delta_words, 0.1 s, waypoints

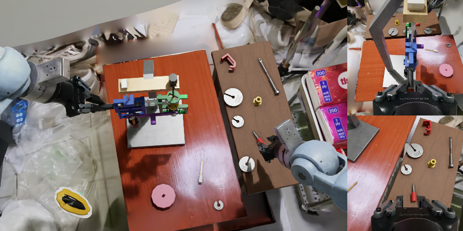R 247 1244 313, -17 91 38, 85 -6 52, 27. L -170 1067 354, 51 86 5, 10 -1 -99, 13. Camera 1352, 0 95 30, 100 0 0

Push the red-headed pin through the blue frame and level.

R right 20 down 35 tipnear 3 ccw 1 tipright 2 open 1 L right 0 tipnear 1 close 13
